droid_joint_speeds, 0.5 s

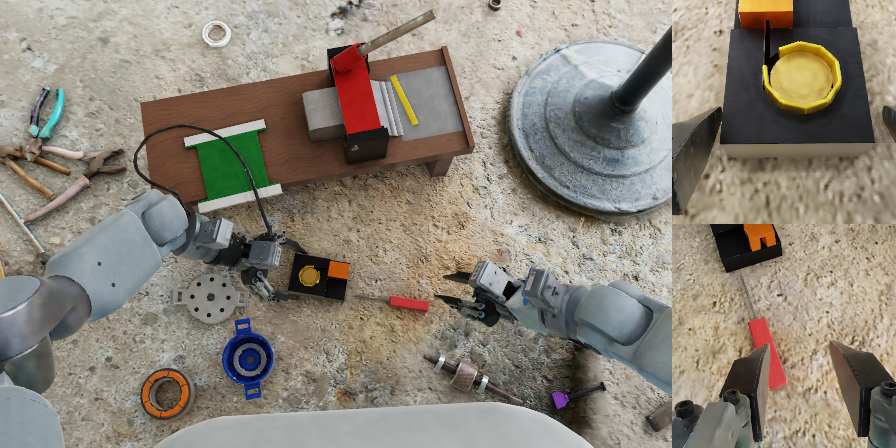R joints -50 26 -38 91 34 3 -16, 319 -185 108, 33 62 -71, 87 -49 -2, 35. L joints 23 -65 58 -38 -23 -30 50, 371 57 19, -17 -72 -67, -97 23 1, 85. Camera 104 7 1197, 29 -2 -96, -5 -100 0

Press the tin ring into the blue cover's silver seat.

[-0.06, -0.36, 0.11, 0.51, 0.37, -0.43, 0.37, 0.64, -0.03, 0.16, -0.08, -0.34, 0.11, 0.17, 0.01, 0.15]
